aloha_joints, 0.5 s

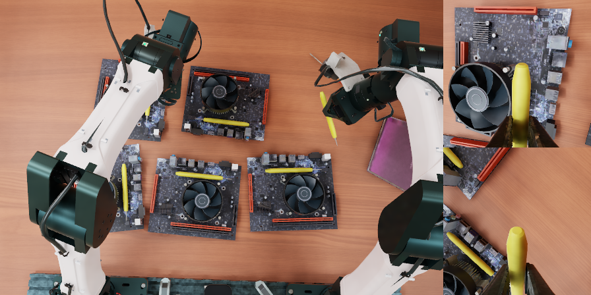R joints -5 119 102 -74 -22 -44, 399 -225 126, 1 38 -93, 61 -73 -29, 10. L joints -20 125 106 -65 -22 -17, 444 162 115, 23 32 -92, 3 -95 -32, 10. Camera 148 1 863, 21 0 -98, 4 -100 1
[-0.352, 2.175, 1.849, -1.130, -0.390, -0.301, 0.11, -0.092, 2.085, 1.781, -1.295, -0.381, -0.762, 0.11]

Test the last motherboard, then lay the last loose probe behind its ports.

[-0.325, 2.368, 2.042, -1.249, -0.347, -0.246, 0.00, -0.196, 2.157, 1.852, -1.369, -0.182, -0.682, 0.00]
